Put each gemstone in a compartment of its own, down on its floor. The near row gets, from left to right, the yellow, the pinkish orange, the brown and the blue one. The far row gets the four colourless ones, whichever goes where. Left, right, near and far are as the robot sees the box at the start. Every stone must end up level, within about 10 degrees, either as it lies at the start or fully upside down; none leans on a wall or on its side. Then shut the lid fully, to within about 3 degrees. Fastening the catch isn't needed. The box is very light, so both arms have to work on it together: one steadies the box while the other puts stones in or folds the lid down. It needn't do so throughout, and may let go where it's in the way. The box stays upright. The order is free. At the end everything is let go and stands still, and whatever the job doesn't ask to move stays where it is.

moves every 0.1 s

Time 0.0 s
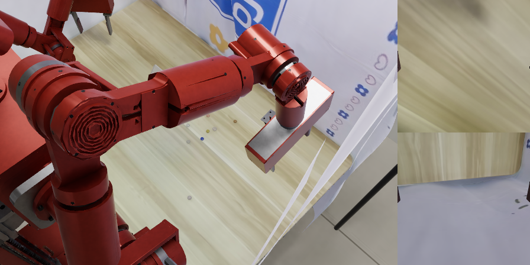C560 R548675340520596520571472565094e476578297 L418741488502600501599498490094e396714449

R500501503e501500500
R497505510502498500500e503500502 L498502498
R494508520504494501500e505501503 L498502498
R492511531505492501500e510501505
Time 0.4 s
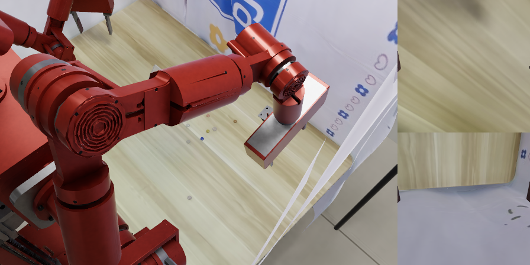C560 R547677346519595524566469568094e477578298 L418741488502600502599498490094e396714449

R488514540507491501500e512502506
R484515548509489501500e513503507
R480515554511488501500e516504508
R474515559512488501500e518504509
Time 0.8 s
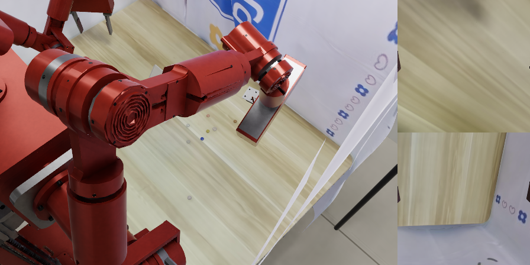C560 R540683368513590541554459574094e483580301 L418741488502600502599498490094e396714449

R469514562513488501500e519506511
R464511564515488502500e521507512
R461508564516490502500e522508513
R458504562516492502500e523510513
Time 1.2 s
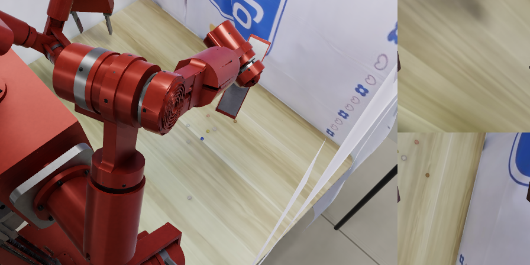C560 R524686397503579562541443571094e492583306 L418741488502600502599498490094e396714449

R456500559516494503500e523511513
R458496555516496503500e524513514
R459493550515499503500e524515514
R462491543514502504500e523516514
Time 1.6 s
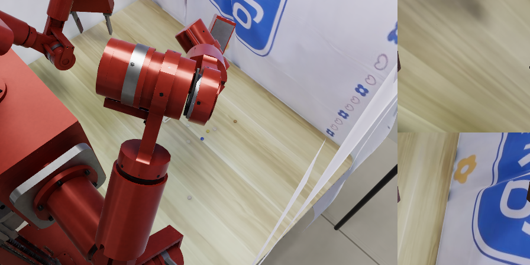C560 R507683421497561579539428557094e502588312 L418741488502600502599498490094e396714449

R465490536512503503500e524517514
R470491528508506504500e524519514
R475492520505508505500e522519513
R479494513503509504500e520520513
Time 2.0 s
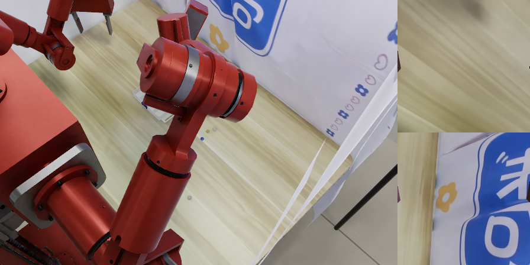C560 R494678433502550586546423544094e512596318 L418741488502600502599498490094e396714449

R482497506499509504500e519521512
R483500499496508504500e519521511
R485502493494507504500e517521510
R486504487491506504500e516521510
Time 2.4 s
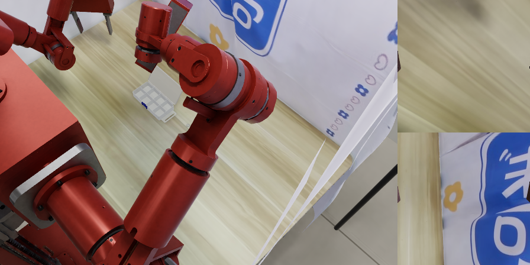C560 R487678432509556583554428543094e519605322 L418741488502600502599498490094e396714449

R487505482489505504500e515521509
R486506477487503504500e514521508
R486505474486501503500e512520507
R487504472486500503500e511519507
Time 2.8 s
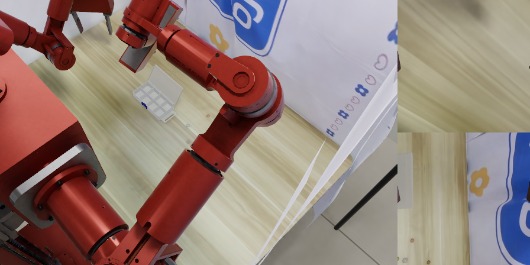C560 R481679423509571570559439553094e525613326 L418741488502600502599498490094e396714449

R487503471487498504500e511518505
R488502470488496504500e510516504
R490500471488495503500e508515503
R491499473489495503500e506514504
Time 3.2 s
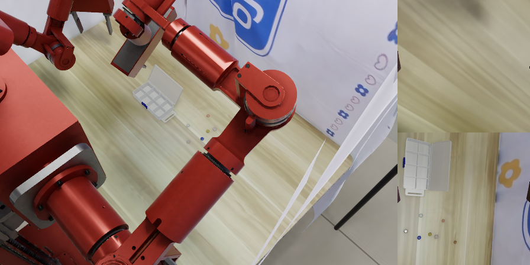C560 R477679411502582557558453566094e529620328 L418741488502600502599498490094e396714449

R492499475491495503500e505512503
R494498478492495502500e504510502
R496499482493496501500e503508503
R497499487496497501500e502506502
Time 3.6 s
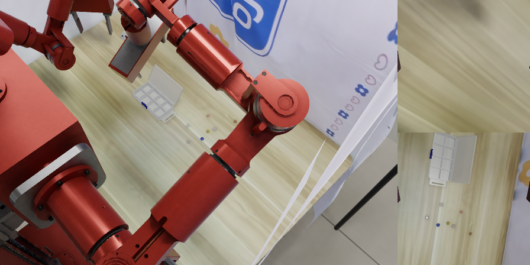C560 R475678404497587549555461574094e530624329 L418741488502600502599498490094e396714449

R498500492e502503500
R500501496e500501500
R500501498
hold
R500501498
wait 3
R500501500498500500500e499501501
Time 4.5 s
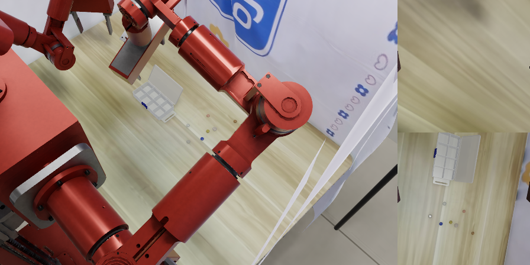C560 R474678402496588547554463575094e531625329 L418741488502600502599498490094e396714449

R503506502497499501500e501505502
R507514504496497502500e506510500
R510521506494496503500e507515501
R514527507493496504500e509520501
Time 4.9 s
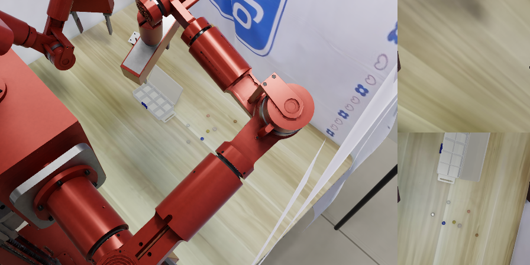C560 R478685404491591540551470580094e533630329 L418741488502600502599498490094e396714449

R516533507493495505500e510523501
R519539507492494506500e510526500
R521543506492494507500e509528500
R523547505493494507500e509530499
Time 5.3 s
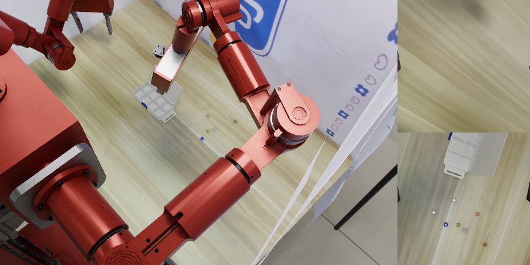C560 R485700407480593530546482587094e537640329 L418741488502600502599498490094e396714449

R524551503494494506500e508531499
R525554500494495506500e507531498
R524555497495495506500e506531497
R524554494496495506500e505530496
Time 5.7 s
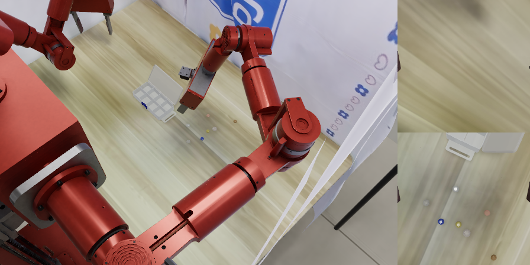C560 R497725407469593520537493592094e541654328 L418741488502600502599498490094e396714449

R523552492496496505500e504527495
R522548490497497504500e503524495
R518542489498497503500e503521494
R515535490499498502500e502518495
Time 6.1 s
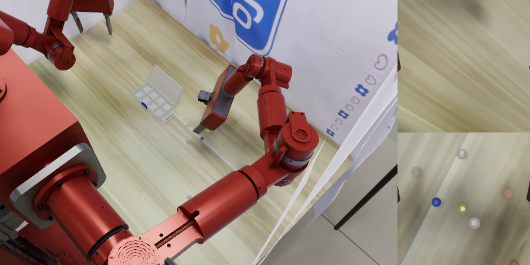C560 R507745402463592515533498594094e542664326 L418741488502600501599498490094e396714449

R511525492e501513496
R507515495499499501500e500507499
R502506498e498503502
hold
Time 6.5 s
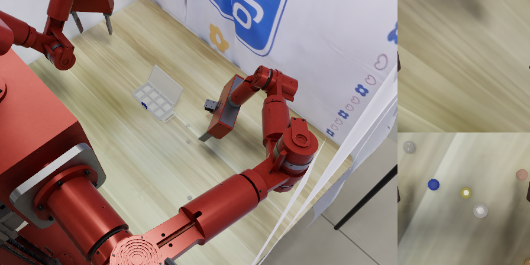C560 R510751401462592514532499595094e543667325 L418741488502600501599498490094e396714449

hold
hold
hold
R499502500500500500460 L500500500500500500460
R499505501500500500460 L500500500500500500460
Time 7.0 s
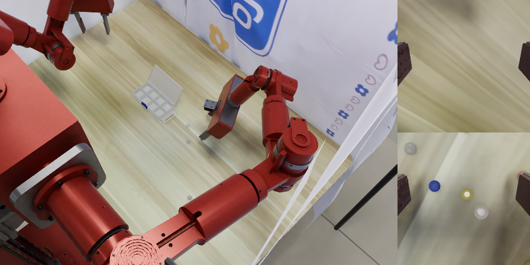C560 R509751401462591514532499595068e542668325 L418741488502600501599498490069e396714449

R499507501500500500460 L500500500500500500460
R498507502500500500466 L500500500500500500460
R498509502500500500479 L500500500500500500460
R499512501500500500493 L500500500500500500471
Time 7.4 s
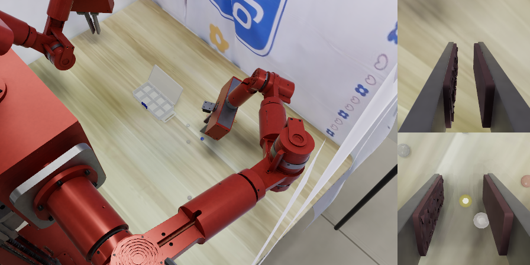C560 R508754401462591514532499595027e541669326 L418741488502600501599498490006e396714449

R500510500 L500500500500500500489
R500507500
R500505500
R500504500
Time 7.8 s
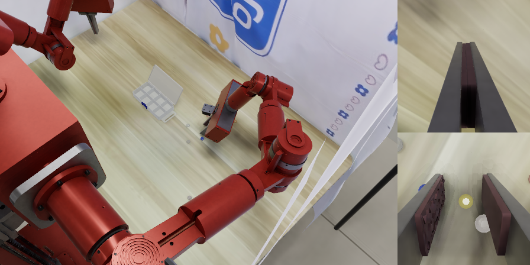C560 R508757401462591514532499595026e541671326 L418741488502600501599498490000e396714449

R500502500
R500502500
R500501500500500500481
R500500500500500500481
